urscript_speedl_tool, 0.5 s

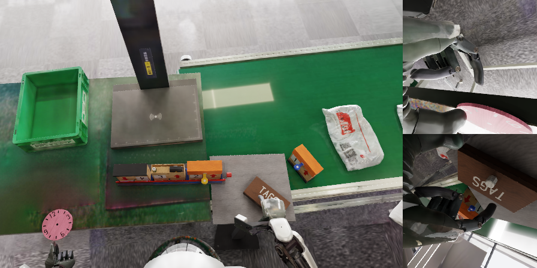R 241 1204 220, 8 100 3, -15 -2 99, 89, tips 23 95 127, 21 197 117, 2 108 56, -15 114 66, -36 110 60. L -624 1301 105, -19 1 98, 21 -98 5, 32, tips 21 -110 125, 23 -153 126, 2 -109 60, -15 -115 69, -37 -114 64. Camera 1300, -1 90 43, 100 1 0

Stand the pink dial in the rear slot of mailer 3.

speedl(in_tool([0.000, 0.000, 0.000, 0.00, 0.00, 0.00]), a=5) # right
rq_move(1) # right
set_thumb([0.000, 0.000, 0.000]) # right
set_index([0.000, 0.000, 0.000]) # right
set_middle([0.000, 0.000, 0.000]) # right
set_ring([0.000, 0.000, 0.000]) # right
set_little([0.000, 0.000, 0.000]) # right
speedl(in_tool([0.000, 0.002, 0.014, 0.00, 0.02, -0.01]), a=5) # left
rq_move(169) # left
set_thumb([0.000, 0.000, 0.000]) # left
set_index([0.000, 0.000, 0.000]) # left
set_middle([0.000, 0.000, 0.000]) # left
set_ring([0.000, 0.000, 0.000]) # left
set_little([0.000, 0.000, 0.000]) # left
